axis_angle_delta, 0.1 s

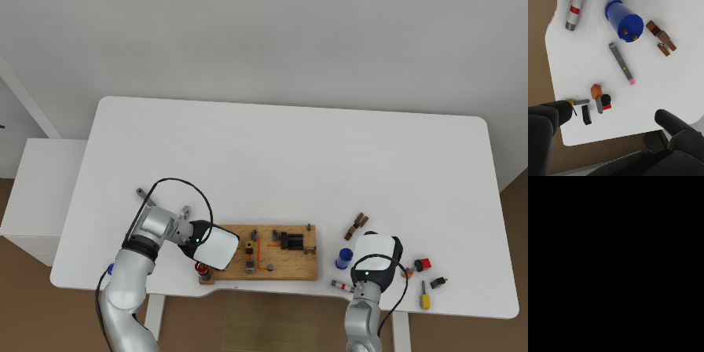R 308 -288 166, 29 -42 -86, 96 10 27, 83, tips -8 60 198, -15 163 200, -17 98 120, -37 101 116, -58 103 121. L 337 97 123, 27 -1 -96, -47 -87 -12, 15, tips -6 88 195, -5 119 198, 5 92 124, 26 97 121, 46 101 126. Camera -3 -30 1193, 45 0 -89, 0 -100 0

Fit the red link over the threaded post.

right position: 0.0 0.0 0.0; rotation: 1.00 -0.02 0.07 0.1; gripper: 9.0; thumb: 0.0 0.1 0.0; index: 0.0 -0.1 0.0
left position: 0.0 0.2 -0.1; rotation: -0.76 0.64 0.06 2.2; gripper: 0.0; thumb: 0.0 0.0 0.0
